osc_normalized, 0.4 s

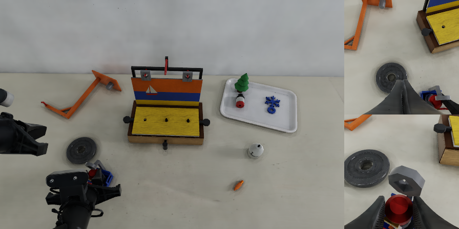R 279 198 77, 83 13 -54, 16 -99 1, 29. L 317 276 236, 61 -21 -77, -33 -95 0, 0. Camera 91 -20 628, 58 2 -81, 4 -100 0

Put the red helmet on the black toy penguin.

[0.000, -0.007, -0.005, 0.000, 0.000, 0.000, 0.51, 0.000, 0.000, 0.000, 0.000, 0.000, 0.000, 1.00]
